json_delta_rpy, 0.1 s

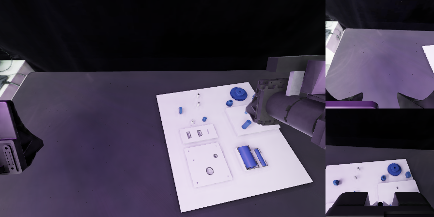R 429 -257 127, 79 1 -62, 1 -100 0, 9. L 332 256 214, 74 2 -68, 1 -100 -2, 73. Camera 215 6 491, 55 -5 -84, -8 -100 1

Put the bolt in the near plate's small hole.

{"right": {"position": {"x": -9.2, "y": 10.8, "z": -0.1}, "rotation": {"roll": 0.0, "pitch": -0.7, "yaw": 1.0}, "grip": 0.00}, "left": {"grip": 1.00}}
